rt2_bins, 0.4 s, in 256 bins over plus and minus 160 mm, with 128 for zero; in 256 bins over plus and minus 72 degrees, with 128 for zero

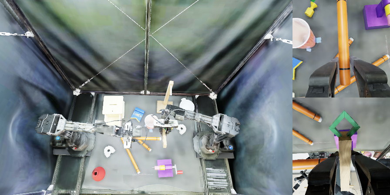R 26 -126 200, -42 1 -91, 0 -100 -1, 17. L -3 43 205, 0 -62 -79, -100 -1 1, 20. Camera -228 11 1225, 45 -1 -89, 2 -100 3

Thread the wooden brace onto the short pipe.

0 128 128 127 128 128 128 253 128 128 128 128 128 128 255
